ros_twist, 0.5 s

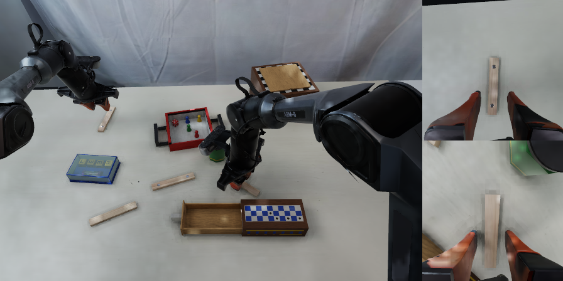R 322 -103 19, 1 0 -100, 77 -63 1, 32. L 564 288 68, 33 -5 -94, -13 -99 1, 34. Camera -75 -37 592, 68 0 -73, -3 -100 -3

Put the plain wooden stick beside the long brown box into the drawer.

right_twist: {linear: {x: 0.000, y: -0.001, z: -0.001}, angular: {x: 0.00, y: 0.00, z: 0.00}}
right_gripper: {position: 0.033}
left_twist: {linear: {x: 0.000, y: 0.000, z: 0.000}, angular: {x: 0.00, y: 0.00, z: 0.00}}
left_gripper: {position: 0.034}
